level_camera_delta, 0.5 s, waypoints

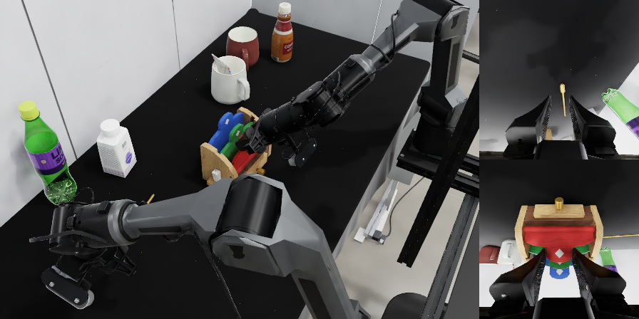R 20 688 726, -56 74 37, -55 0 -83, 44. L -235 723 466, -7 91 40, -85 -27 45, 30. Camera 787, 0 72 70, 100 0 0

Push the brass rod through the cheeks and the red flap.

R500500500500500500456 L492550526505491497499
